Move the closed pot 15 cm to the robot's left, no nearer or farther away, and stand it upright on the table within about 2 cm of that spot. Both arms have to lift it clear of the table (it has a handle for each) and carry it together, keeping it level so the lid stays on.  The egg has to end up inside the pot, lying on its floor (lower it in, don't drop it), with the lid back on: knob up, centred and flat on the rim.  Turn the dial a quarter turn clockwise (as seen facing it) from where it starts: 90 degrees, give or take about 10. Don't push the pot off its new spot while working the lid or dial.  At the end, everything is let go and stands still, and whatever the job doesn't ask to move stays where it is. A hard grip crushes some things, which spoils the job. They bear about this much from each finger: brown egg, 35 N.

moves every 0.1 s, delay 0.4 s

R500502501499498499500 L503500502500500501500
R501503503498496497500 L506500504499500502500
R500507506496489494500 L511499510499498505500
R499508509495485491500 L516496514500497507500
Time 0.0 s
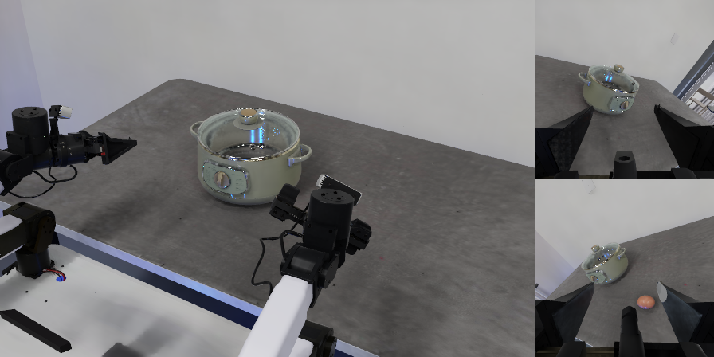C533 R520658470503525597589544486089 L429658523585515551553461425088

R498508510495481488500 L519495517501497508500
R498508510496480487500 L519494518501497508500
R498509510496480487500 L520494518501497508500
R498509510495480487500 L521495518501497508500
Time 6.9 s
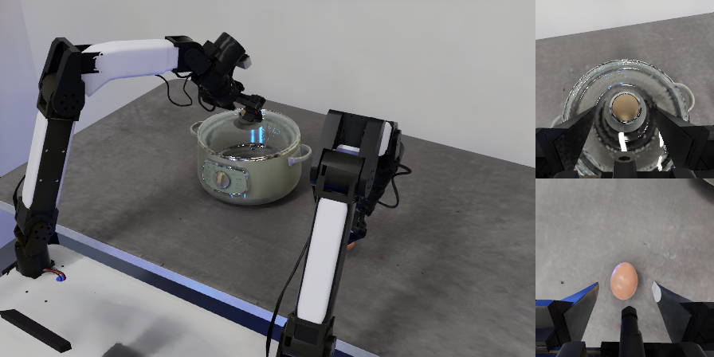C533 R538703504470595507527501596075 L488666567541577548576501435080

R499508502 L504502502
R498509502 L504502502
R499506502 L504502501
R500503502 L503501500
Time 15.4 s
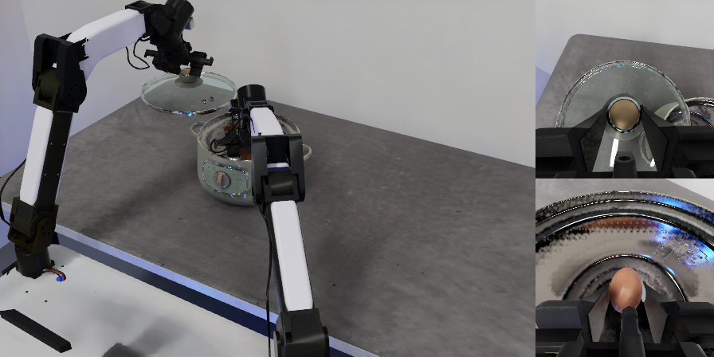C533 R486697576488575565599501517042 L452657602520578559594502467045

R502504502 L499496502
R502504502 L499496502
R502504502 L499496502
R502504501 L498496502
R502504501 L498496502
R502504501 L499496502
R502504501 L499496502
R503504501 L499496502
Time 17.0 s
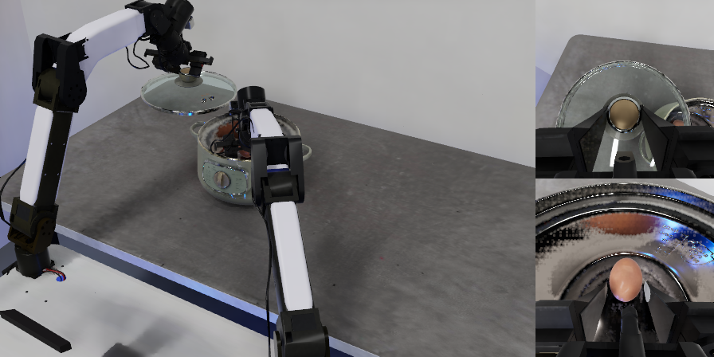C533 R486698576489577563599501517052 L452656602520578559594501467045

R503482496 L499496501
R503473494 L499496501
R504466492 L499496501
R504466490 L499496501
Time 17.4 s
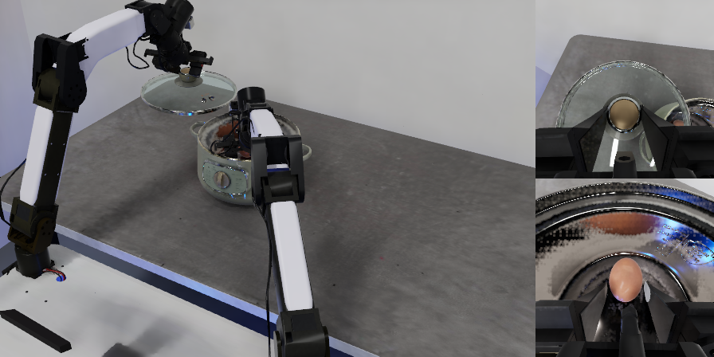C533 R486698576489576564599501517052 L452656602520578560594502467045

R504468486 L499496501
R504468483 L499496501
R505467481 L503497499
R505467479 L506498497501501499490
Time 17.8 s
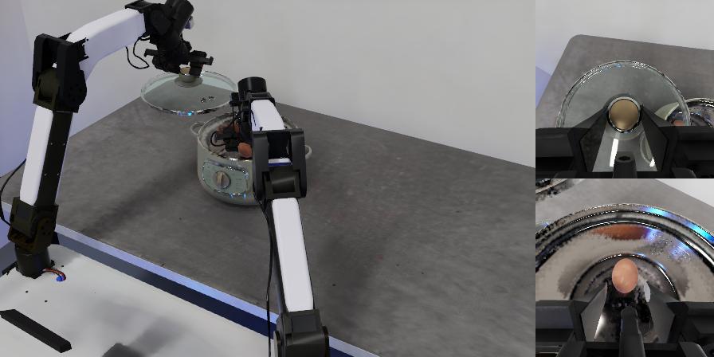C533 R487689572489576564599501517052 L452656602519578560594502467045

R506469478 L515499490500504500490
R506470477502502499500 L524500484500507500490
R507476474501504503500 L531501479500508499490
R507480471501506505500 L533501477499509499490
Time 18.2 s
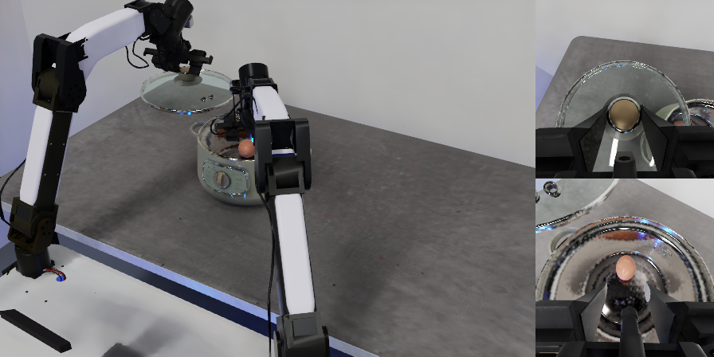C533 R488678564488577563599501517052 L452656602519577561595502467045

R507485470501509508500 L532501477499509499490
R507486470502510511500 L531501477499509499490
R508488470501511512500 L530501476499508499490
R510488472501511512500 L530501474499509499490
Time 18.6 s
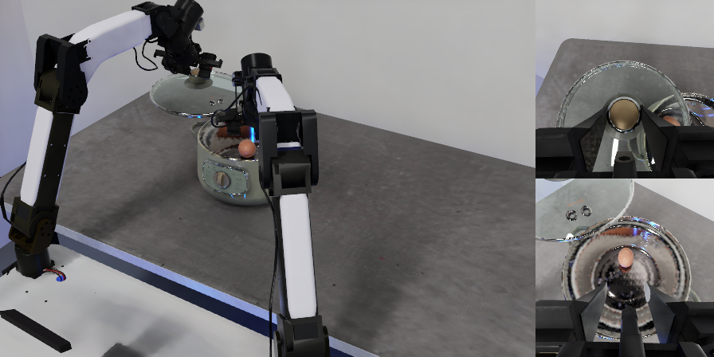C533 R490671554488577562599503515052 L460655596524577559592502461045

R516491478502511512500 L529500473499509500490
R523493483502511512500 L528501473499509500490
R530496489501511512500 L526501473499508500490
R534497492501511512500 L525502474499508500490
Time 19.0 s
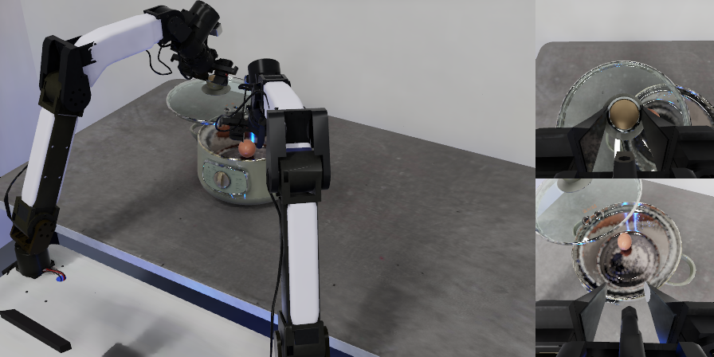C533 R492669541485577562599516503052 L471655588530577556587502451045

R535498495501510511500 L521505478499507500490
R535498497501510511500 L517507481499506500490
R533497505502510511500 L514510484499505500490
R532497511501510511500 L512510486499504500490
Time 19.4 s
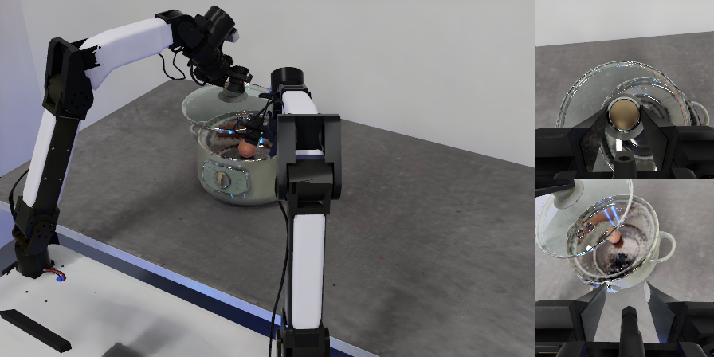C533 R503669532481576562593534487052 L483655576537577552581501441045

R531498519501510511500 L509509490
R530499521500509511500 L507508493
R519498515501506507500 L504506496
R514499512501505505500 L502506498
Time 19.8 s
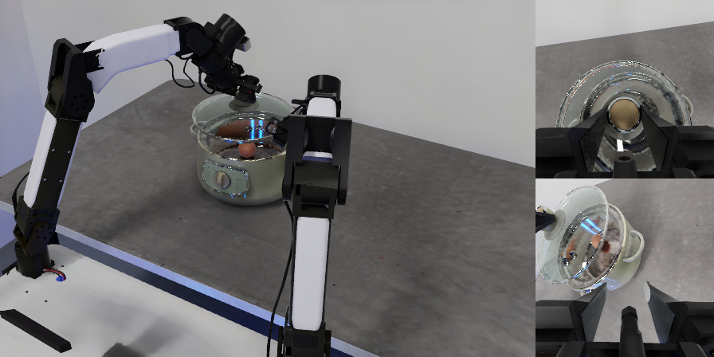C533 R514670532478574564586546476052 L488658571539578549577501436045

R514499514501505505500 L500507499
R512499512501504503500 L500506500
R507501509 L501507500
R501502508 L502508500
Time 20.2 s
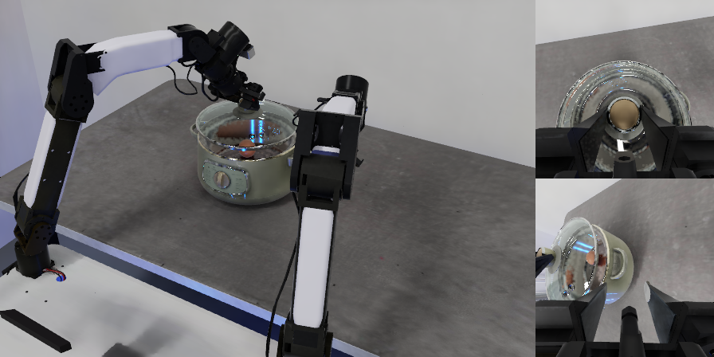C533 R523671538474572565575557467052 L489661569540578548576501435045

R499504509 L501510499
R497503509 L500510499
R497503509 L501508499
R499504509502502498500 L501506500
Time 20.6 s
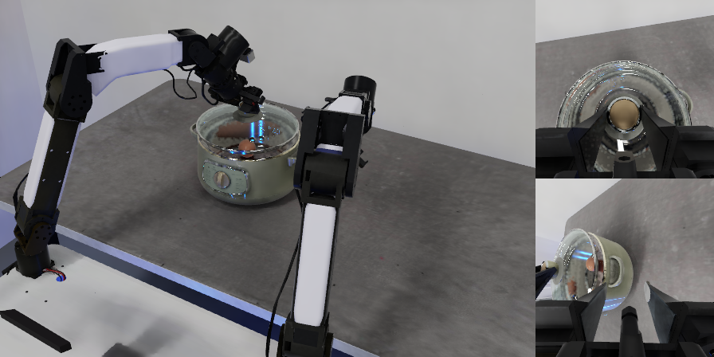C533 R526673541474571565572560464052 L489664569541578548576501435045

R501503507501502498500 L501505500
R501502507502502497500 L501504499
R501502507502501497500 L500504499
R501501507502501497500 L500505499
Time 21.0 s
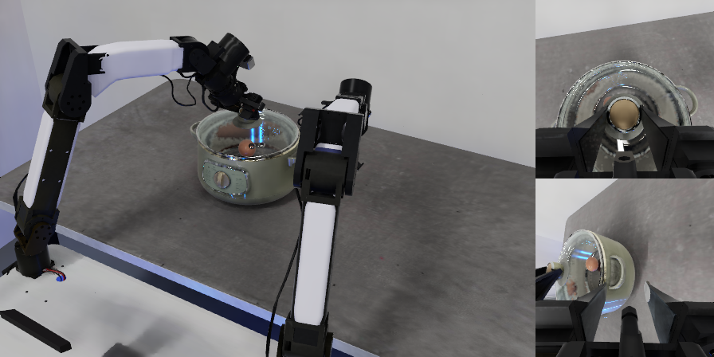C533 R524675543473571565571560464052 L489667569540578548576501435045

R502501506502501497500 L500505499
R502500506502501497500 L500505499
R502499506502501497500 L500505499
R503499504502501498500 L500505499
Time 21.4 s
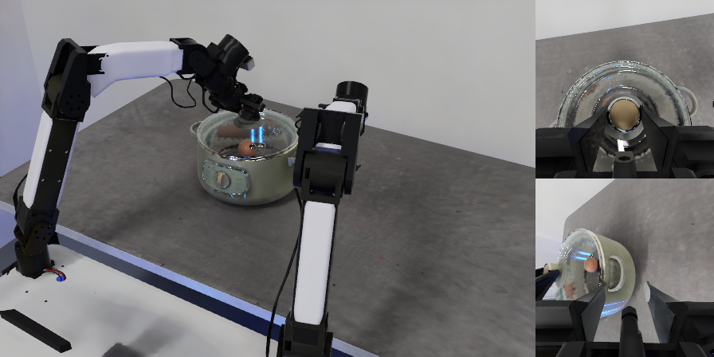C533 R523677543473571565571560464052 L490667569541577549576501435045

R503497504502501498500 L500504499
R503497504502501498500 L500504499
R503497504502501498500 L500505499
R503497504502501498500 L500504499
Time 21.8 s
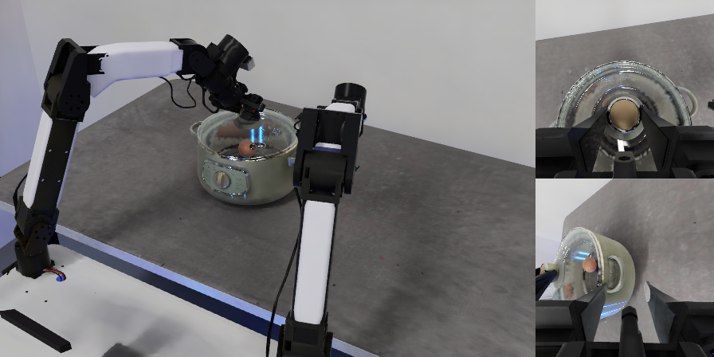C533 R523678544473571565571560464052 L490667569541577549576501435045

R503497504502501497500 L500504499
R503497504502501497500 L500504499
R504497504502501497500 L500504499
R504497504502501497500 L500504499
R504497504502501497500 L499504499
R504497504502501497500 L499504499
R504497504502501498500 L499504499
R502497503 L499504499
R501498502 L500504499
R501499501 L499504499
L499504499
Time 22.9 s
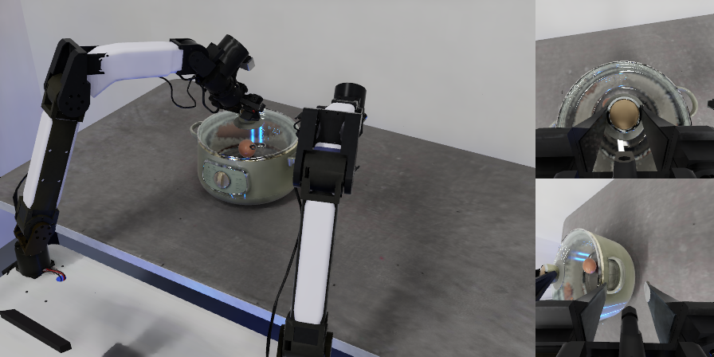C533 R523678545474571566571560464052 L490667569541577549576501435045

L499504499
L499504499
L499504499
L499503499
L499503499
L499503499
L499503499
L499504499
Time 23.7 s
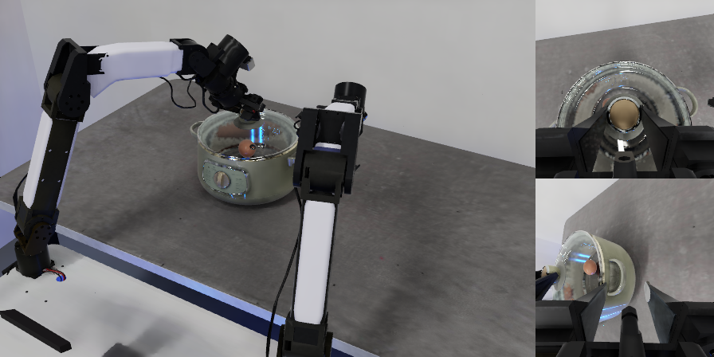C533 R524677545475570566572560464052 L490667569541577549576501435045

R500499500500500499492 L499503499500501500514
R500499500500500499492 L500503499500501500511
R500499500500500500484 L499504498499501501508
R499499500500500500488 L497508496497501503500
R499499500500500500493 L497508496497501503500
L497508496497501503500
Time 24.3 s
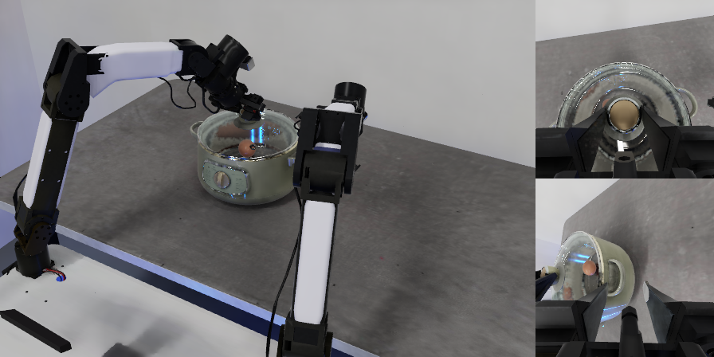C533 R524678545476571566572559464045 L491666569543575550576500435055

L497509496497501503500
L496509496497501503500
L495506494497501503500
L494503492497501503500
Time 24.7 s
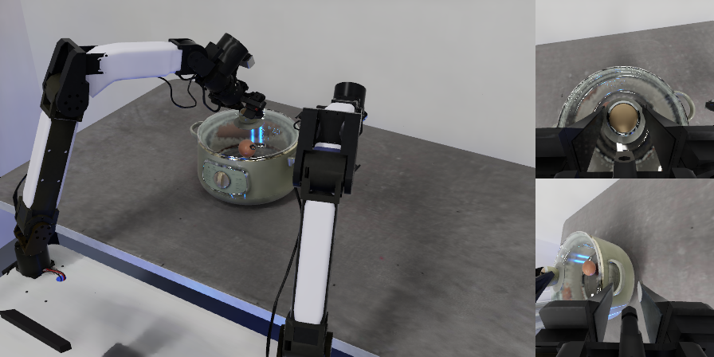C533 R524678545476571566572559464033 L491665569544574551576500435055

L489496490496500503500
L485491489496500503500
L478492492493500500500
L472496496490499498500
L465504502487498497500
L463508503485498496500
L463508503485498495500
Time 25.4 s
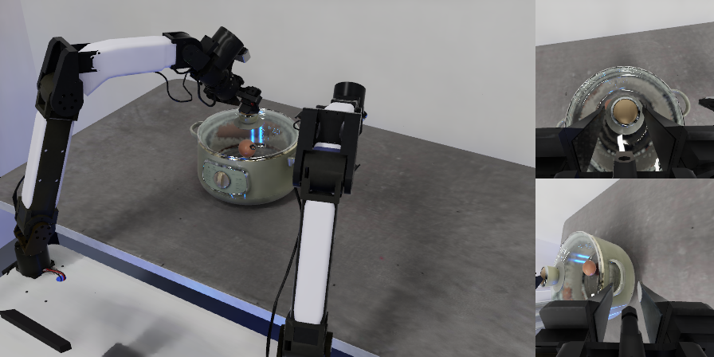C533 R524678545476571566572559464033 L487659567545574550576498435055

L464507502485498495500
L466509501484498494500
L467511501484499494500
L471519503484499494500
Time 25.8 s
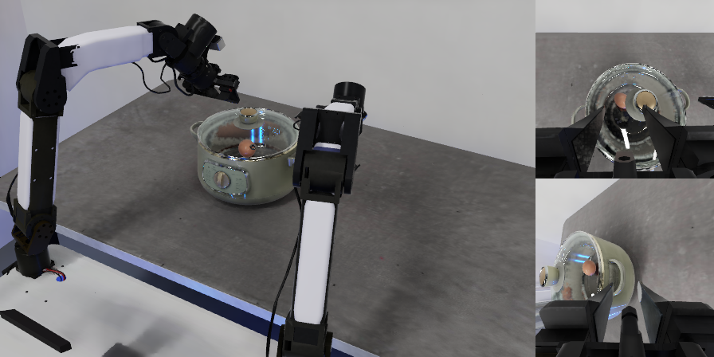C533 R524678545476571566572559464033 L474658572548576543579484440055

L475525503484499494500
L479530504484499494500
L484529504486499494500
L489523501489499495500
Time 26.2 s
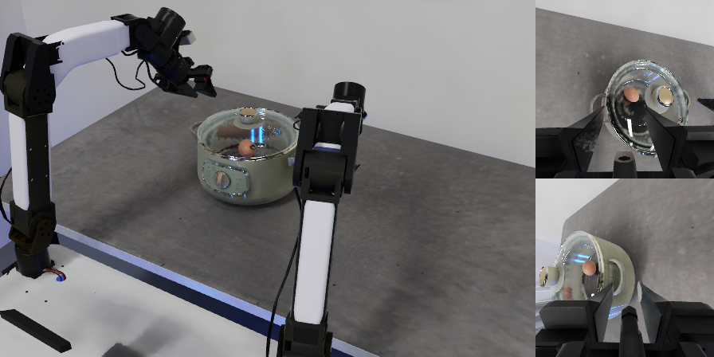C533 R524678545476571566572559464033 L463658575553577536579470447055

L492519499491500495500
L493517499491500496500
L493517499491500497500
L494515497492501498500
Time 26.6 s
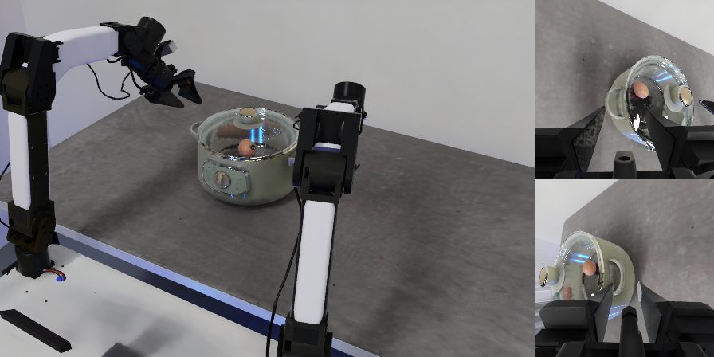C533 R524677545476571566572559464033 L454667580558577527578456457055

L495513495493501498500
L496512495494501498500
L496512495494501498500
L496512496493501498500
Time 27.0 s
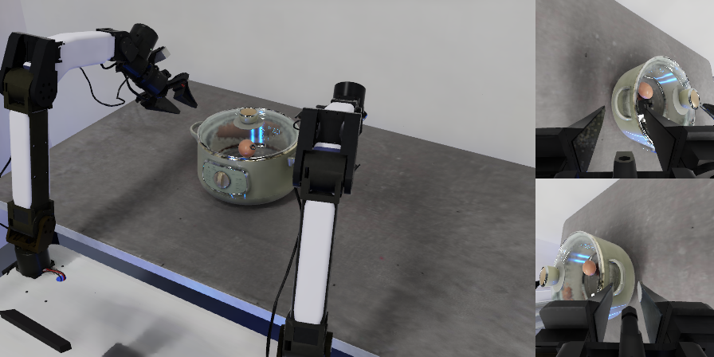C533 R524677545476571566572559464033 L452670582561575524577450460055

L496513496493501498500
L497511495494501499500
L499508493495501500500
L500507492495502500500
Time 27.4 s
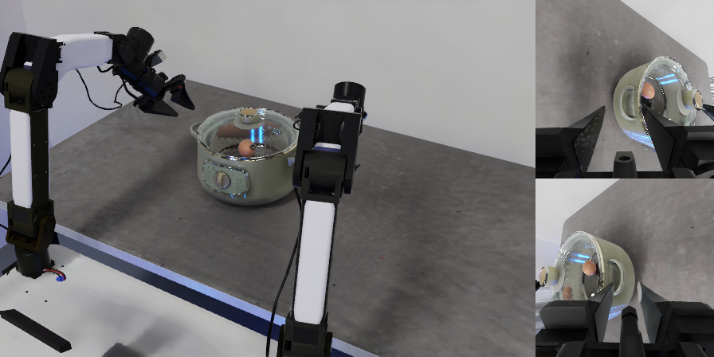C533 R524677545476571566572559464033 L450672583563574522576447462055

L500506492495502500500
L500506492496502500500
L500505493496501500500
L500505493496501500500
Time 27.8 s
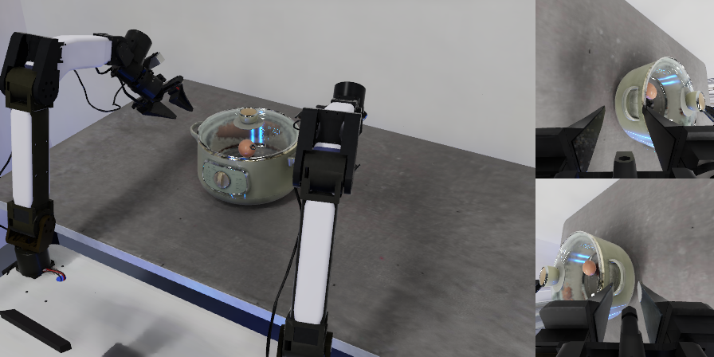C533 R524677545476571566572559464033 L449674583563574521576446464055

L500505493496501500500
L499505493496502500500
L499506493496502500500
L500505493496501500500
L499505494497501500500
L499505494497501500500
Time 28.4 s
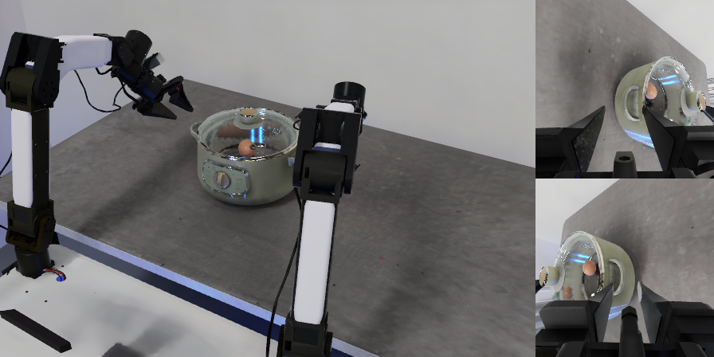C533 R524677545476571566572559464033 L449674583564574521576445464055

L500504495497501500500
L500503495
L500503495
L500503495
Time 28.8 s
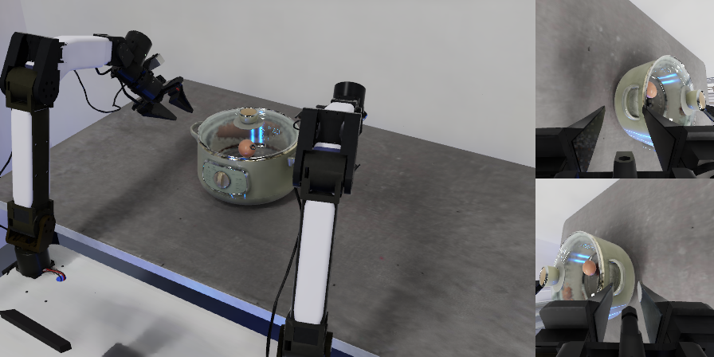C533 R524677545476571566572559464033 L449675583564575520576445465055

L500503495
L500503495
L500503496
L500502497
L500502498
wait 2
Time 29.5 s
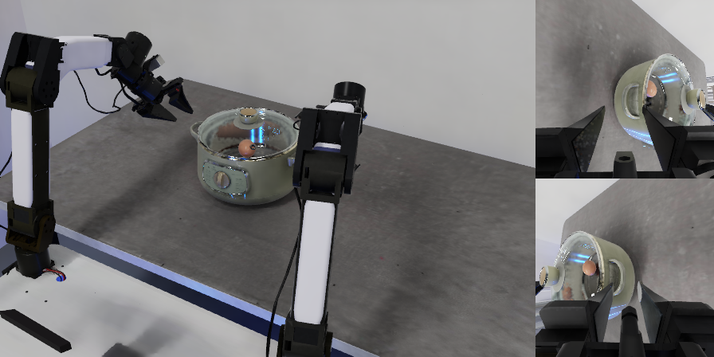C533 R524677545476571566572559464033 L449675582564575519575444465055

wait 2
R499502503 L502505500500501500492
R498505507 L505508501500500500492
R497509511 L509512503500500500484
R497513512 L511513504500500500484
R498510509 L508511505501499501489
R498508508 L507509505
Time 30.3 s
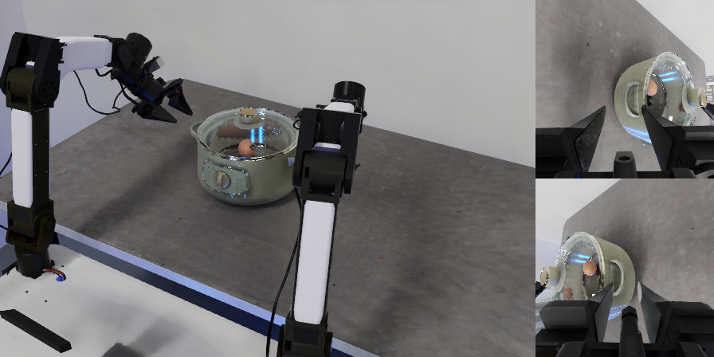C533 R523677546476570567572559464033 L450677582564575517575444465049

R498508508 L506507505
R498509507 L506507504
R498508506 L505506504
R499506505 L503504504
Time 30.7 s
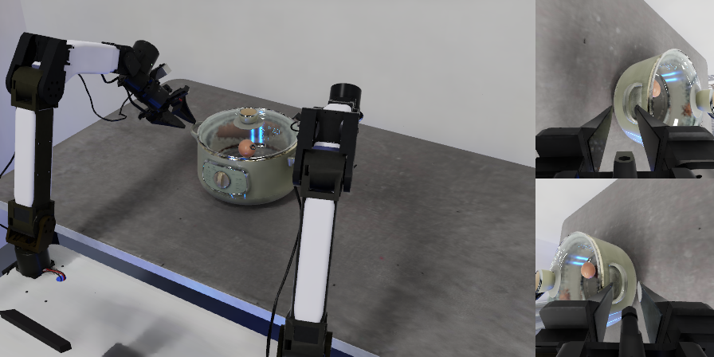C533 R522680549476571566572559464033 L453681582564575517575444465033

R499506505 L503505504
R499507506 L504505504
R499507505 L504505503
R499506503 L502503502
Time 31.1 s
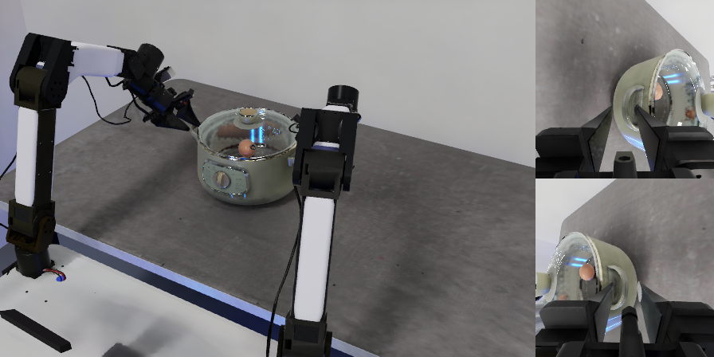C533 R521682551476571566572559464033 L455683583564575517575444465033

R500504502 L500501503
R500504502 L500501503
R500504501 L500501502
R500504501 L500500502
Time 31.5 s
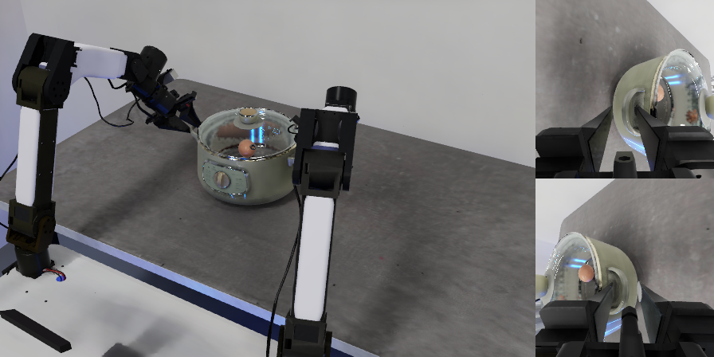C533 R521683552476571566572559464033 L456684583564575517575444465033

R500504501 L500500503
R500503501 L500500502
R500503501 L500500502
R500503501 L500500503
R500503501 L500500503
R500503501 L499500502
L500500502
L500500502
L500500502
L499500503
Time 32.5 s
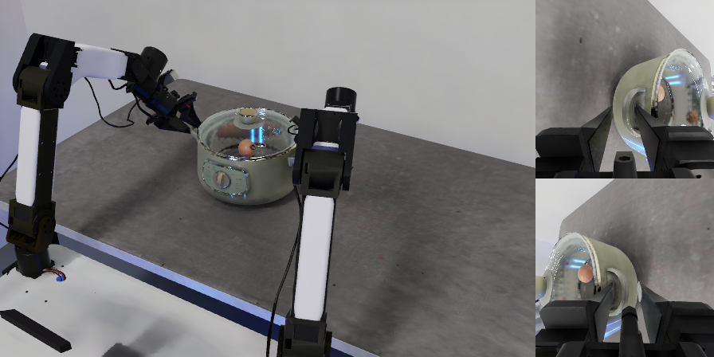C533 R521684553476571566572559464033 L456684583564575517575444465033

L499500502
L500500502
hold
L500499502
L500499503
L500500502
L500499502
L500500503
L499499503
L499500502
R500500499500500500467 L500499502501500500467
R500500500500500500467 L500499502501500500467
R500500500500500500481 L500500502500500500481
R501501499499501500490 L499501502501499501490
R501501499499501500490 L499501502501499501490
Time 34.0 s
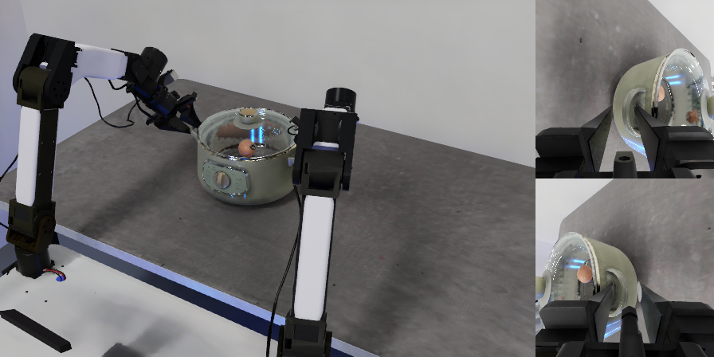C533 R521684553476571566572559464026 L456685583564575517575444465026

R501501499499501500490 L499501503501499501490
R501496500 L499496503
R501492500500501500490 L500492503
R502480501502501500490 L500482505503500500490
R503468503504501499490 L501472506504500498490
R502458506506501499490 L501462508506500497490
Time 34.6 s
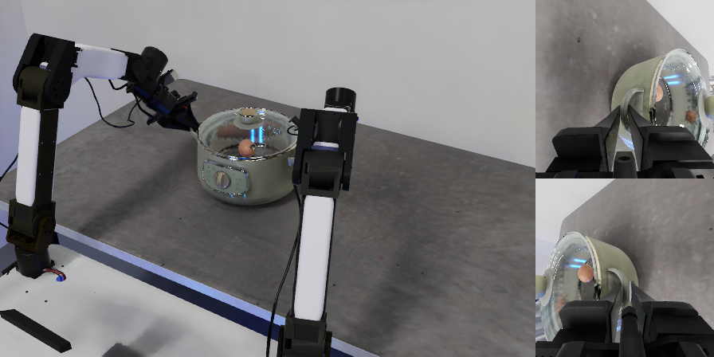C533 R521684553475571566573559465011 L457684583564575517575443465011

R504448511509501498490 L503452513509501494490
R497444519512502498490 L497449521511501493490
R490444524513501498490 L490449526512502492490
R480453527512501499490 L479458527511502493490
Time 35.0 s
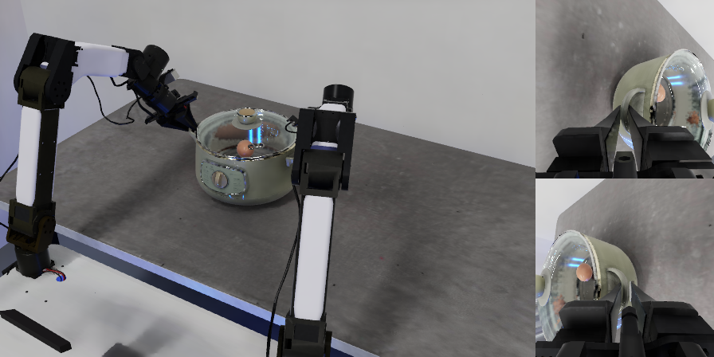C533 R519683551475575562573556462011 L455684581560579514578446469010

R475462525510501500490 L474467526509502493490
R473468525509502501490 L472473526508502494490
R473469526509502501490 L473474527508503494490
R474467528510502500490 L474473528509503493491
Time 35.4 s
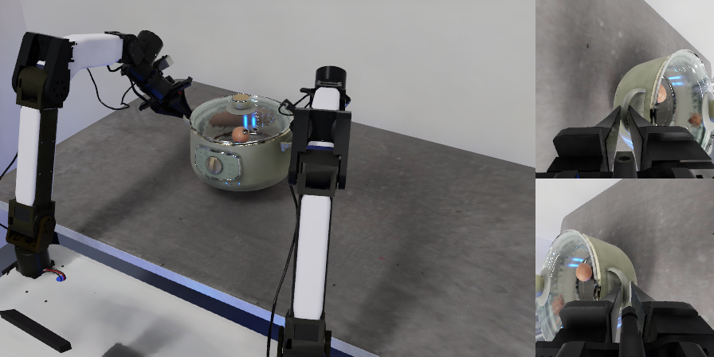C533 R514673556477573564575555464010 L450675586561578517578446468010

R474466528511502500490 L474473528510503492491
R476470525511502500490 L477477525510503493491
R479474523510502501490 L479481523509503493491
R485478521510502501490 L485486520509503493491
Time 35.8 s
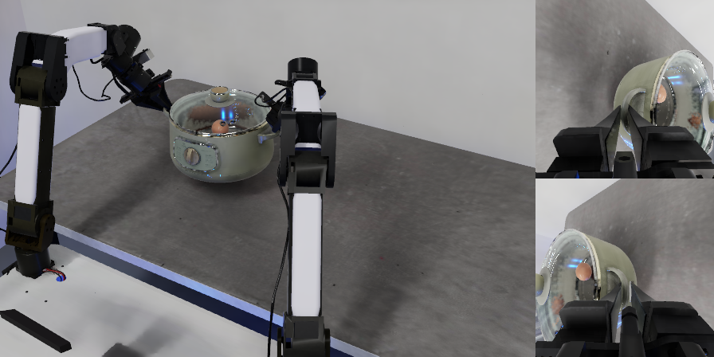C533 R501674562476574563575555463010 L437675593560578516578446469010

R489481519510502501490 L490488519509503492491
R497481517511502501490 L497489516510503492491
R502480516511503501490 L502488514510503492491
R505480515512503501490 L505487513510502492491
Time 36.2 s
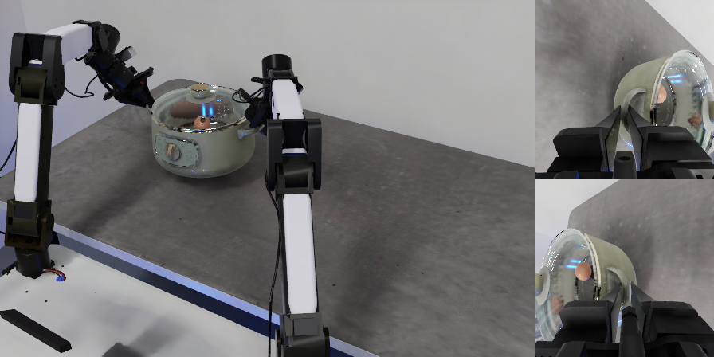C533 R492676567477574563575554463010 L428677598560578516578446469010

R505480514511503501490 L506488513510502492491
R505479513510503502490 L506486511509503492491
R505479511510503502490 L506485510508503492491
R504482509508503503490 L505487508506502493491
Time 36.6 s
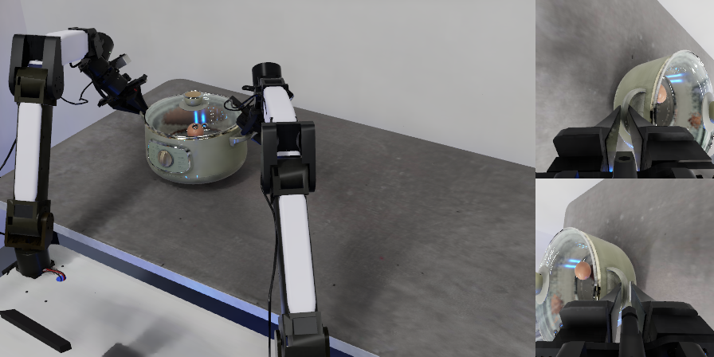C533 R488681569476575562576554463010 L424682600560579516579446469010

R504485508507503503490 L504489506505502493490
R503489508505503503490 L503492505504502494490
R502492507504503503490 L502494505504502495490
R502493507504503503490 L502495505504502496490
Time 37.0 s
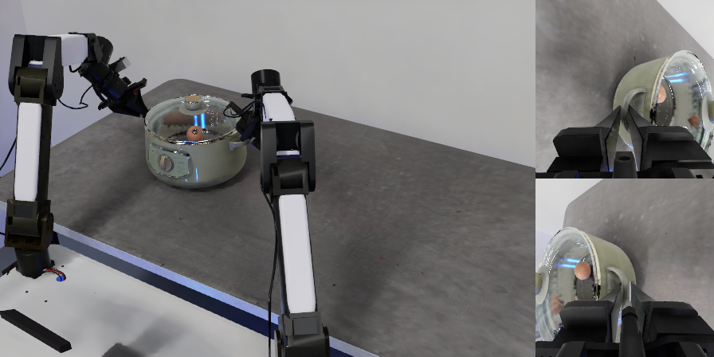C533 R487684569476574563576555465010 L424684601561578517578446468010

R502496507504503503490 L501497504503502497490
R502498506503503503490 L501498504503502498490
R502501506502503503490 L500500503503502498490
R502502506502503503490 L500501503502502498490
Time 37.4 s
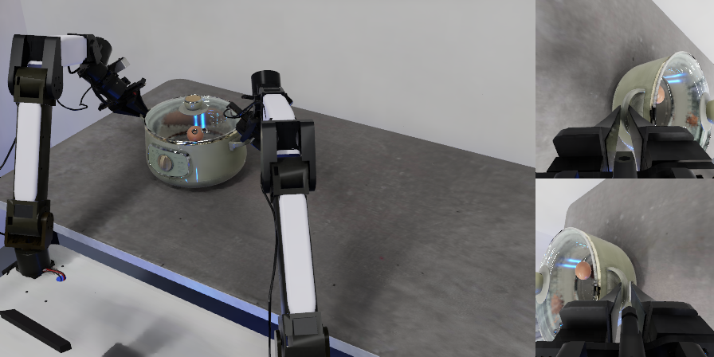C533 R487684569476573564575556465010 L424684601563576517577444468010

R502503506502503503490 L499502503502502499490
R502503505501503503490 L500502502502502499490
R502503505501503502490 L500502502502502499490
R502503505501503502490 L500502502
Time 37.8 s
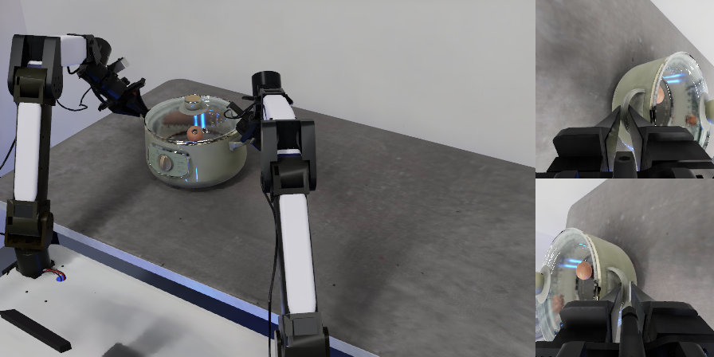C533 R487684570475572565575557465010 L424684601563575517576444468010

R502503505501503502490 L500502502
R502503505501503502490 L500502502
R502503505501503502490 L500502503
R502503505501503502490 L500501502
R502503505501503502490 L499501502
R502503505501503502490 L499502502
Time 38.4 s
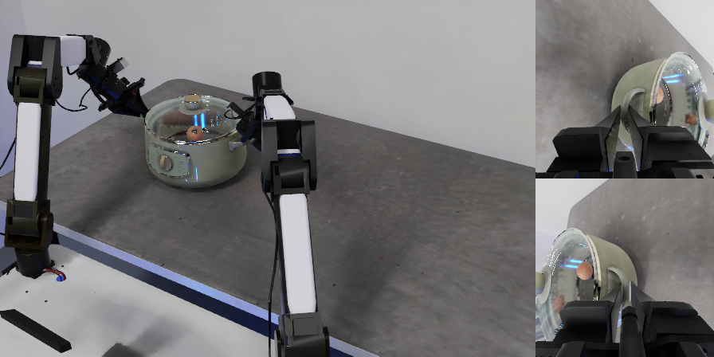C533 R487684570475572565574557465010 L424684601564575517576443468010

R502503505501503502490 L499502502
R502503505501503502523 L499501502502501501523
R502503505501503502523 L499502502502501501523
R502503503500502501518 L499502502501500501518
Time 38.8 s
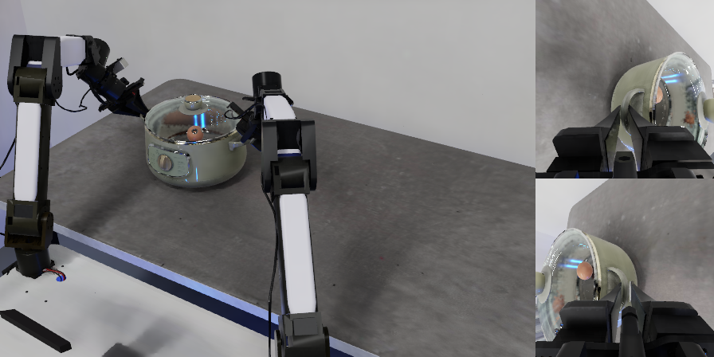C533 R487684570475572565574557465010 L424684601565574517575442467010

R502501499
hold
R501501498
hold
R502498496 L497497499
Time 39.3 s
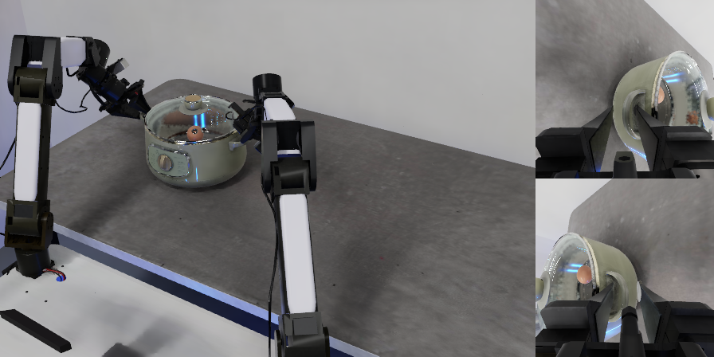C533 R487685571475570567572559464032 L424685602565574518574443463032

R503495493 L494494498
R505487487 L489487495
R506478483 L485481494
R508476481 L486481486504499501500
R508479479 L488484479508499501500
R508482479 L492489473512499501500
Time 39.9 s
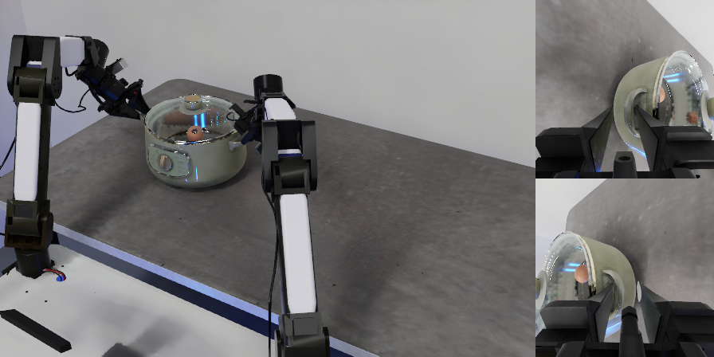C533 R488685570476572565572558462032 L422684601564574517575443465032

R507482479 L492493472515498502500
R507482479 L493494471517497502500
R507482479 L493493472518497502500
R507483482 L493493473517497502500
